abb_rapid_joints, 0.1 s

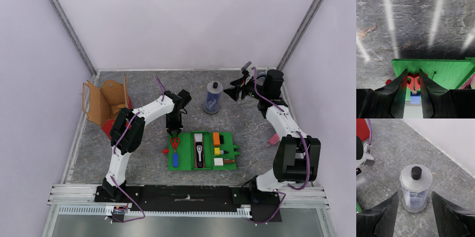R joints -4 88 61 9 -54 -14, 426 -197 243, 60 78 -18, 79 -62 -2, 49. L joints -38 123 97 -65 0 -40, 285 55 40, -2 2 -100, 3 -100 -2, 17. Camera -153 -5 970, 50 4 -87, 2 -100 -4
T_ROB_R: MoveAbsJ [-3.9,88.1,61.5,8.5,-53.8,-14.0], vmax, fine, tool0;
T_ROB_R: g_MoveTo 49.5;
T_ROB_L: MoveAbsJ [-37.7,123.2,96.7,-64.6,-0.1,-39.6], vmax, fine, tool0;
T_ROB_L: g_MoveTo 16.6;

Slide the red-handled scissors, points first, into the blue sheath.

T_ROB_R: g_MoveTo 50.1;
T_ROB_L: MoveAbsJ [-38.4,122.3,95.0,-63.9,0.3,-40.4], vmax, fine, tool0;
T_ROB_L: g_MoveTo 16.1;
